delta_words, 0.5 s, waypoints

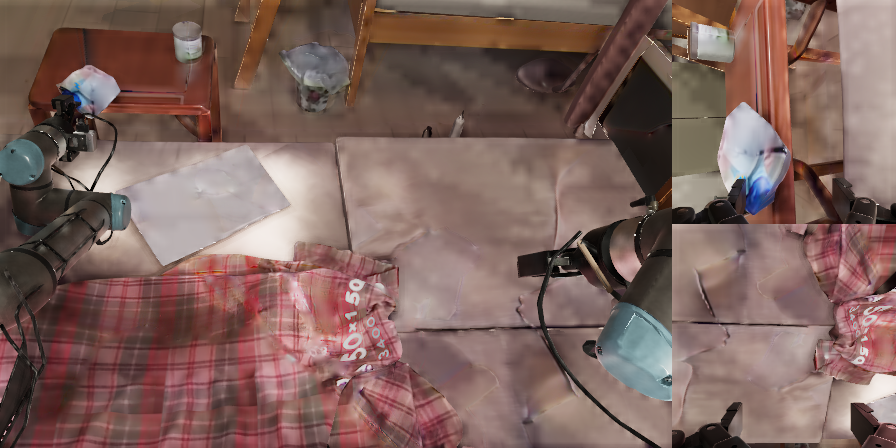R 381 576 424, -6 88 47, -99 0 -13, 87. L -495 899 985, -3 42 91, 1 91 -42, 74. Camera 993, 10 77 63, 99 -13 0

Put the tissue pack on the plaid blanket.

R open 1 L left 1 down 2 away 73 tipaway 0 close 1
